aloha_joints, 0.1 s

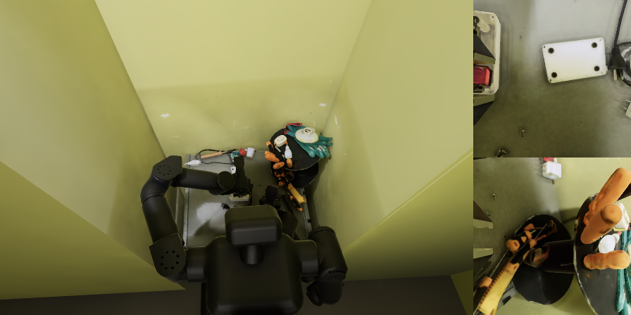R joints 13 -11 30 -144 -43 46 -83, 345 -132 132, 76 -32 -57, -38 -92 0, 23. L joints -94 23 -120 -108 157 -7 57, 413 -5 57, 26 -9 -96, 3 -99 10, 33. Camera -171 35 1303, 53 -1 -85, -5 -100 -2
[-1.649, 0.404, -2.097, -1.888, 2.738, -0.130, 0.997, 0.31, 0.234, -0.194, 0.526, -2.514, -0.751, 0.807, -1.447, 0.21]

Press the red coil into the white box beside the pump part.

[-1.695, 0.436, -2.063, -1.953, 2.775, -0.137, 1.037, 0.69, 0.234, -0.194, 0.526, -2.514, -0.751, 0.807, -1.447, 0.22]
